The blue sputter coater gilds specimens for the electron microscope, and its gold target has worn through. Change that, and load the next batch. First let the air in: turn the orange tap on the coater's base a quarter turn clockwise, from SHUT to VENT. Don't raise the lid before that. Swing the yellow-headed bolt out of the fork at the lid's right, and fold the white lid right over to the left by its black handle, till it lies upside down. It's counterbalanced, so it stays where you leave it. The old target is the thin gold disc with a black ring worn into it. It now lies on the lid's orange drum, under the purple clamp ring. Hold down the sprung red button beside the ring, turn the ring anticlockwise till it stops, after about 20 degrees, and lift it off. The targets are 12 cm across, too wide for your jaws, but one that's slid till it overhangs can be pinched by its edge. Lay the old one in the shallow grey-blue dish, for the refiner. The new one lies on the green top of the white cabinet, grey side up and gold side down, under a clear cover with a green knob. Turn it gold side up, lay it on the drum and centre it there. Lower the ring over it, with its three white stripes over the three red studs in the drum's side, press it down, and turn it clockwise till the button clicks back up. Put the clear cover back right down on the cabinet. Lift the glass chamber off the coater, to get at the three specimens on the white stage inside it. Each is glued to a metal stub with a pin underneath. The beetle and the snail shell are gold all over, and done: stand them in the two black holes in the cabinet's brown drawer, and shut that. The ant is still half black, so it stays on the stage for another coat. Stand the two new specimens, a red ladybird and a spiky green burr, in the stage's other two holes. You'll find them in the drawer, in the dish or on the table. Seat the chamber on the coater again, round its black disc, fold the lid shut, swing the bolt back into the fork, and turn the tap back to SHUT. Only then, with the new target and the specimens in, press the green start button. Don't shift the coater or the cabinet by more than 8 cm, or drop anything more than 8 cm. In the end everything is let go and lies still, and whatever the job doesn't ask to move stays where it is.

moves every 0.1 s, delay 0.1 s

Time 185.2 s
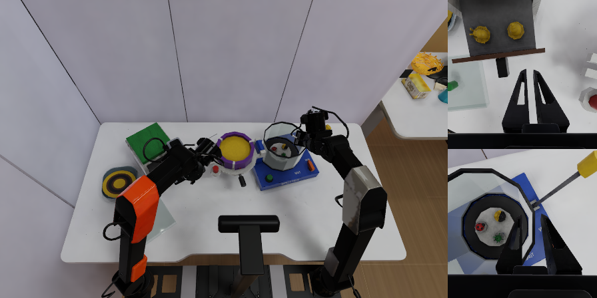C558 R581694386515574566598498479022 L469699353474586543584498554007

R479493482505488485500 L486521509499495501500
R477498479505487485506 L482513517500497500500
R478499479505487485506 L481505521
R479500479505488484505 L481500523
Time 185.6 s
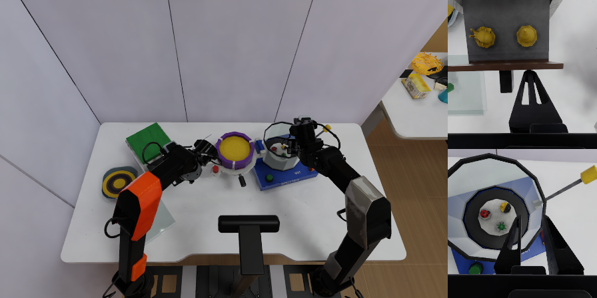C558 R573690380518564574598480494026 L465706356471587540581500559000

R478500479505488484500 L480499525
R478502479505487484500 L481500525
R478503480505488484500 L482501524
R480504481505488485505 L487502518
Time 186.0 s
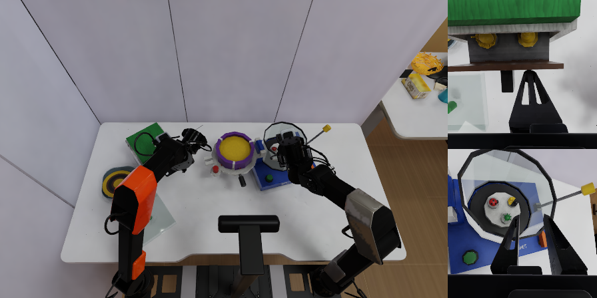C558 R565689373518553583591459507029 L458706364471587540581499559000

R480505482505487484505 L491502513
R484506484505488484500 L493501510
R485506486505488484500 L493501510
R487507487505488484500 L496501506
